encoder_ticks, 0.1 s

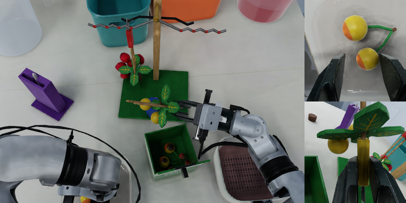R joints -40 -61 39 19 42 -32 46, 338 -99 140, 40 91 -13, 82 -30 49, 12. L joints -110 31 -106 -21 94 -67 10, 181 79 24, -4 19 -98, 99 -15 -7, 42. Camera 80 -32 682, 45 -4 -89, -9 -100 0
1593,1354,2487,2264,2528,1683,2571,12,798,2398,838,1805,3114,1287,2162,42

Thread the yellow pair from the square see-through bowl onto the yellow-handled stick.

1593,1354,2487,2264,2528,1683,2571,0,812,2390,826,1817,3136,1300,2152,38
